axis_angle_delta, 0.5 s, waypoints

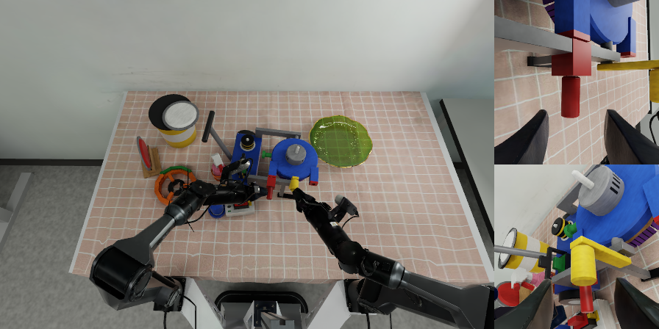R 246 -107 207, 83 37 -41, -10 -63 -77, 45. L 273 17 157, 24 -77 -60, -10 -63 77, 41. Camera -42 36 947, 47 2 -88, 1 -100 -2

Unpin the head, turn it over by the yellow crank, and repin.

right position: 3.7 1.7 -1.9; rotation: -0.31 -0.33 0.89 0.6; gripper: 4.6
left position: 1.0 -3.3 -3.5; rotation: 0.76 0.61 -0.22 0.8; gripper: 4.0
